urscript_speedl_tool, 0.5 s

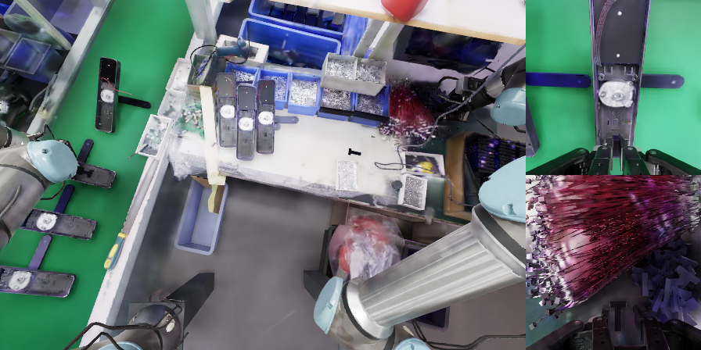R 648 694 404, -4 99 13, 20 -12 97, 33. L -537 653 173, 2 100 -1, 22 1 98, 10. Camera 746, 2 97 24, 100 -2 0

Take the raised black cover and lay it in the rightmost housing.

speedl(in_tool([0.019, -0.007, 0.062, 0.24, 0.01, 0.01]), a=5) # right
rq_move(158) # right
speedl(in_tool([0.032, 0.002, 0.064, 0.00, 0.00, 0.00]), a=5) # left
rq_move(254) # left
